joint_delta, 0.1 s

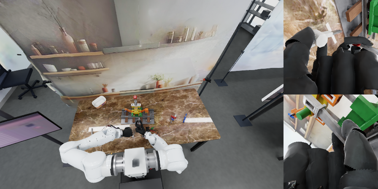R joints -92 -70 54 -80 150 27 1, 438 -32 103, 100 -5 -5, -6 -99 -14, 11, tips 16 -132 202, 20 -152 184, -24 -127 100, -12 -128 91, 9 -120 81. L joints 41 -30 0 -115 102 -18 5, 339 85 79, 37 8 -93, 18 -98 -2, 18, tips -19 130 201, -11 150 191, -28 125 101, -16 123 93, 2 118 87. Camera -116 -40 1262, 62 -4 -79, -9 -100 -2

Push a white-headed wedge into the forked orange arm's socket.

R538467502579498500505489t500499500i500500500 L503452472468435499371482t500500500i500500500
